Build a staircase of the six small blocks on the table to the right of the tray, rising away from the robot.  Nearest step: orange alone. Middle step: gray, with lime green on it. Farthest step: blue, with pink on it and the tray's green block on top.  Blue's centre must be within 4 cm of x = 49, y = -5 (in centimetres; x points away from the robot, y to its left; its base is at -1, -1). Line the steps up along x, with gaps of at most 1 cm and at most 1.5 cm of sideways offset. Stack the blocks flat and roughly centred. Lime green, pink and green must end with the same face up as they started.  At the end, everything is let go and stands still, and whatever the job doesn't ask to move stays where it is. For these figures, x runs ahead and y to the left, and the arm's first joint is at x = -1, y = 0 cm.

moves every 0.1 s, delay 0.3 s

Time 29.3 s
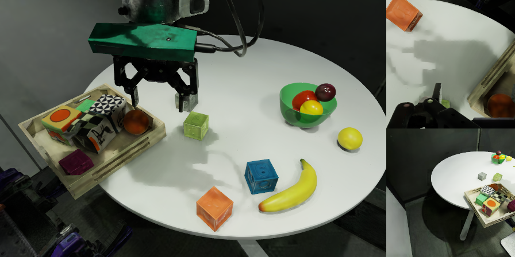C543 R479579343493600494401494514087e405444291

R550517496502493498500
R542514497502494499500
R544516496502494499500
R546517496502494499500
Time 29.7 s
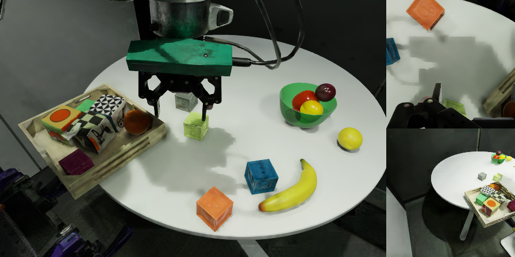C543 R490584341495600495400495508087e412447295

R551518495502493498500
R542515496502494499500
R543516496503494499500
R545517497503493499500
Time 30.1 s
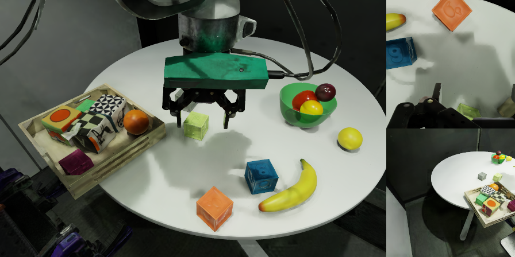C543 R501588339496600495400496502087e418451299

R550518497503493498500
R542515499503494499500
R541518499503494499500
R539518500503494499500
